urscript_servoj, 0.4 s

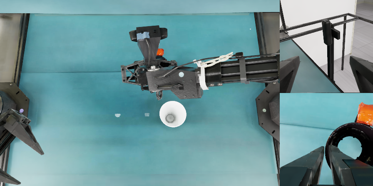R joints -3 21 2 -32 63 95, 119 -13 116, 48 9 -87, 12 -99 -4, 2. L joints -37 -55 70 -10 -14 10, -163 234 293, -57 -82 -4, -82 57 -1, 65. Camera -160 -2 810, 28 1 -96, 0 -100 -1
servoj([-0.0529, 0.3714, 0.0408, -0.5573, 1.0998, 1.6542]) # right
rq_move(248) # right
servoj([-0.6524, -0.9594, 1.2262, -0.1764, -0.2376, 0.1742]) # left
rq_move(0) # left

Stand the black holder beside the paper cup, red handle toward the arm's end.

servoj([-0.0797, 0.3628, 0.0989, -0.5470, 1.2454, 1.9222]) # right
rq_move(255) # right
